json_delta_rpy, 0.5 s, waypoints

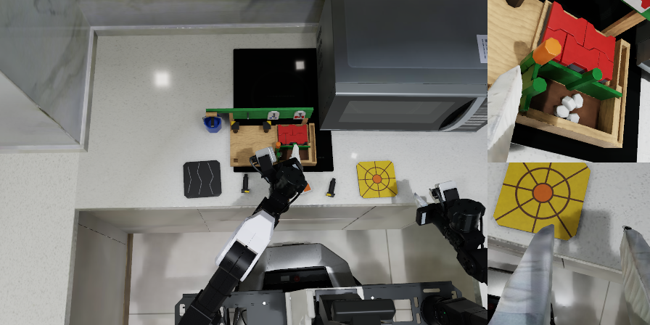R 302 -266 166, 76 16 -63, 20 -98 0, 40. L 446 96 111, 88 -16 -46, 12 -84 53, 76. Camera 59 219 1336, 28 -1 -96, -3 -100 0

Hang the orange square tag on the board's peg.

{"right": {"rotation": {"roll": 0.0, "pitch": -0.1, "yaw": 0.0}}, "left": {"position": {"x": -52.2, "y": -29.9, "z": -6.2}, "rotation": {"roll": -22.2, "pitch": 38.4, "yaw": 15.5}, "grip": 0.76}}
